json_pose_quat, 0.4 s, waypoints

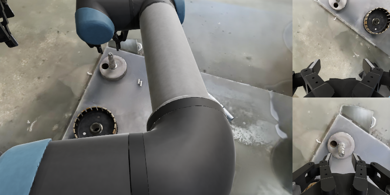R 497 206 131, 0 -1 -100, 71 -71 0, 42. L 325 338 309, 0 -1 -100, -65 -76 1, 85. Camera 144 -141 784, 37 22 -90, 52 -86 0
{"right": {"position": [0.497, 0.206, 0.131], "rotation": [0.003, 0.924, 0.383, 0.000], "gripper": 0.042}, "left": {"position": [0.325, 0.338, 0.309], "rotation": [0.005, 0.937, -0.349, 0.003], "gripper": 0.085}}

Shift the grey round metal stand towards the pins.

{"right": {"position": [0.498, 0.208, 0.085], "rotation": [0.003, 0.923, 0.384, -0.001], "gripper": 0.035}}
